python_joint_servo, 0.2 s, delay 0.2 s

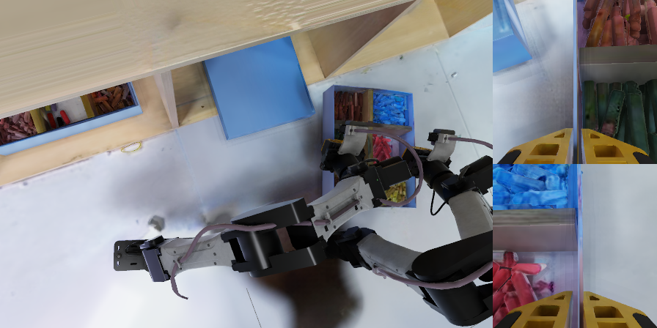R joints -55 84 39 -17 -31 -43, 251 -437 50, 66 -3 -75, -7 -100 -2, 4. L joints -70 131 102 -42 -38 -60, 268 -209 45, 67 -3 -74, -7 -100 -1, 4. Camera 137 154 784, 10 -18 -98, -2 -98 18
right.servo_j([-0.961, 1.472, 0.688, -0.292, -0.544, -0.745])
right.gripper.move(0.004)
left.servo_j([-1.222, 2.284, 1.774, -0.727, -0.659, -1.039])
left.gripper.move(0.004)

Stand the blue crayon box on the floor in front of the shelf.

right.servo_j([-0.974, 1.465, 0.642, -0.219, -0.597, -0.752])
right.gripper.move(0.000)
left.servo_j([-1.235, 2.268, 1.732, -0.688, -0.719, -1.054])
left.gripper.move(0.000)
